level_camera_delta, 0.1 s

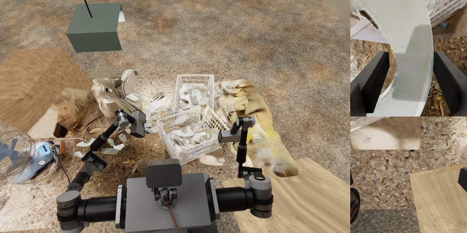R 348 1204 520, -1 100 -4, 100 1 7, 82. L -179 1134 594, 42 90 12, -2 15 -99, 33. Camera 1576, 0 85 53, 100 0 0

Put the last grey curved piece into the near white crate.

R500500500500500500500 L540464497500503499467
